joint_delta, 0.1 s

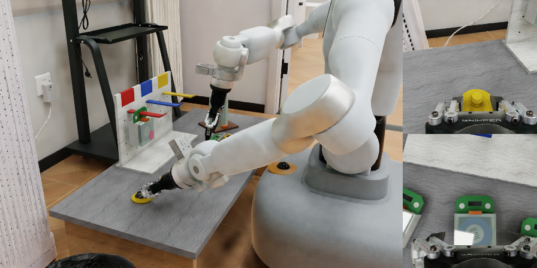R joints -4 68 -54 96 140 -26 82, 444 7 344, 19 4 -98, 17 -99 0, 97. L joints 60 -25 14 -95 -63 2 -9, 517 326 288, 79 -22 -58, -27 -96 0, 44. Camera -23 1165 877, 36 -85 -38, -92 -39 0

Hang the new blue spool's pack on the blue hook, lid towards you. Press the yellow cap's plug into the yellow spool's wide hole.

R516508443466487512439501 L500500500500500500500499
